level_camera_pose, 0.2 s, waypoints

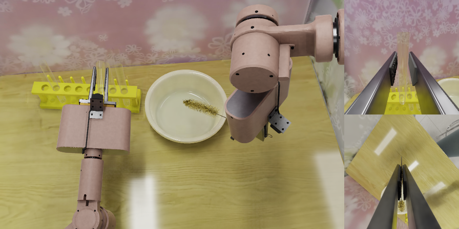R 186 688 311, 22 97 -6, -64 10 -76, 2. L -164 688 459, 1 -12 99, 99 17 1, 20. Camera 951, 0 89 46, 100 0 0
R547672328522597494436510424002 L459672365501488599599517501020

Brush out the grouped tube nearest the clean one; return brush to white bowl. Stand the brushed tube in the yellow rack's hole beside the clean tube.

R548664321524597494434512426000 L467674357509481598596529497007
